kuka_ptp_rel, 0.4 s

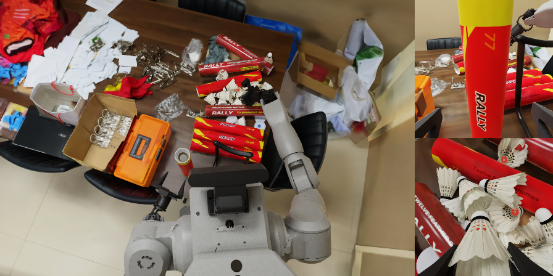R joints -23 -21 22 64 -1 -30 40, 712 -178 156, 47 49 -74, 69 -73 -5, 49. L joints -53 15 2 -116 11 -24 25, 267 193 250, 87 -49 -5, -49 -87 1, 89. Camera 42 51 1575, 30 -1 -95, -6 -100 -1

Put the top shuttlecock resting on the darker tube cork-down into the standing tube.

R: PTP_REL {A1 -4.09, A2 -6.16, A3 7.07, A4 10.36, A5 2.80, A6 -8.72, A7 12.20}
R: GRIP(47.8)
L: PTP_REL {A1 5.31, A2 -0.92, A3 -2.37, A4 1.05, A5 -1.82, A6 3.83, A7 -1.29}
L: GRIP(90.0)
